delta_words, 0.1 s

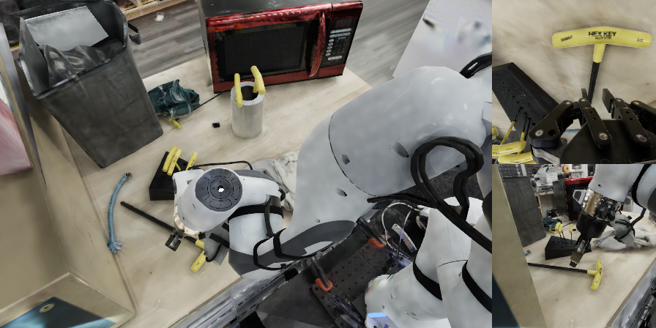R -161 710 281, -35 92 18, -46 0 -89, 31. Camera 760, 0 83 56, 100 0 0

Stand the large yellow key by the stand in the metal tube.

R right 1 up 1 near 5 tipleft 1 close 1
